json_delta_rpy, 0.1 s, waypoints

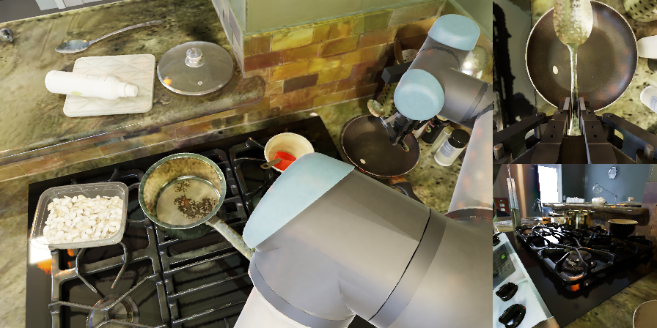R 577 -492 132, -1 1 -100, 3 -100 -1, 9. Camera 159 -3 827, 53 -15 -83, -28 -96 0

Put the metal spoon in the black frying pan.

{"arm": {"position": {"x": 2.9, "y": -11.3, "z": -44.0}, "rotation": {"roll": -0.2, "pitch": 0.0, "yaw": 1.0}, "grip": 0.00}}
